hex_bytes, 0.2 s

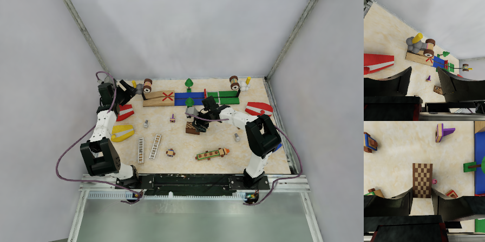R 58 908 469, -64 76 10, 16 1 99, 48. L -312 744 604, 17 42 89, 77 -62 15, 74. Camera 972, -3 87 49, 100 4 0

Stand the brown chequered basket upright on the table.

84B7FB7A2800800800F6273C8D07657617608B520F
